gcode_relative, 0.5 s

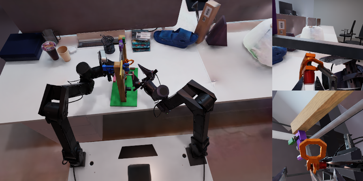R 379 -19 217, 77 54 34, -22 72 -66, 52. L 396 50 242, 19 -97 14, -98 -17 12, 11. Camera -145 8 863, 52 -3 -85, -8 -100 -2

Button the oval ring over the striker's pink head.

T1 G91 G1 X30.5 Y20.6 Z10.3 A3.2 B-5.1 C2.9 S53.1
T2 G91 G1 X0.0 Y0.0 Z0.0 A0.0 B0.0 C0.0 S0.0
